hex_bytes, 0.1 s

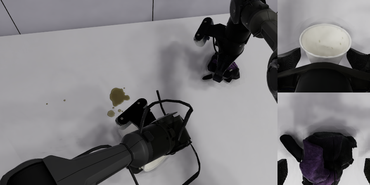R 232 808 486, 0 100 -1, 46 1 89, 100. L 20 794 253, -16 97 21, -76 1 -65, 100. Camera 838, 0 90 44, 100 0 0

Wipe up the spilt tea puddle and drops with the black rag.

80080080080C7F57FD66D7FE7FE7F880A80D80A0CD
